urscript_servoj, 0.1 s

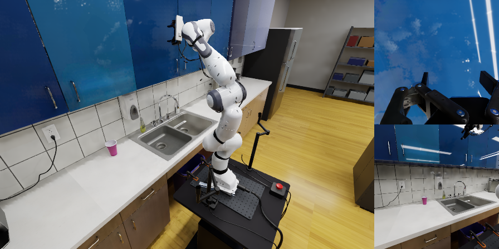R joints -44 -19 16 -84 49 136 64, 552 -141 905, 99 4 -15, 15 -25 96, 88. Camera -358 853 977, 52 -69 -51, -80 -60 0
servoj([-0.7668, -0.3391, 0.2726, -1.4621, 0.8523, 2.3711, 1.1139])
rq_move(0)

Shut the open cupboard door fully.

servoj([-0.7674, -0.3313, 0.2748, -1.4489, 0.8502, 2.3736, 1.1165])
rq_move(1)
